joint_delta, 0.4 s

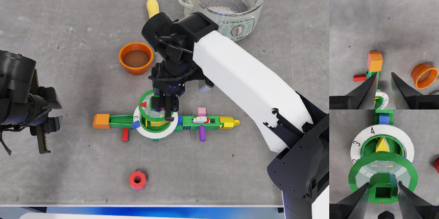R joints 41 121 118 -76 -11 129, 319 17 140, -2 26 -97, -100 -4 1, 34. L joints -14 66 60 -55 2 -114, 271 232 163, 41 -13 -90, 90 21 38, 18. Camera 4 -1 706, 46 0 -89, 3 -100 2

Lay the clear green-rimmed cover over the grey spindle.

R507502484521509511466 L500500500500500500501
